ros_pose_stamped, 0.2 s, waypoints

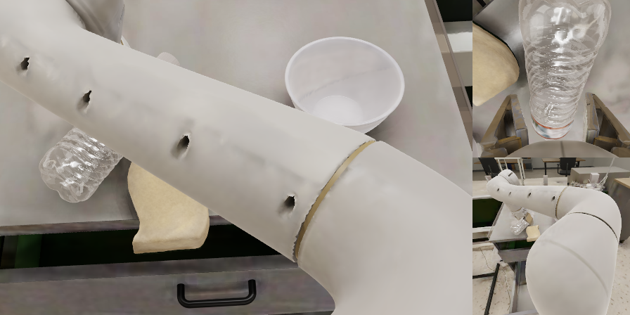R 663 130 32, 35 -7 -93, 46 88 10, 86. Camera 160 2 649, 59 1 -81, 1 -100 0
pose: {position: {x: 0.6627, y: 0.1296, z: 0.0321}, orientation: {x: 0.240, y: 0.954, z: 0.007, w: 0.181}}
gripper: {position: 0.0856}

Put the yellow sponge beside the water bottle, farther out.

pose: {position: {x: 0.6625, y: 0.1295, z: 0.0316}, orientation: {x: 0.239, y: 0.954, z: 0.007, w: 0.181}}
gripper: {position: 0.0863}
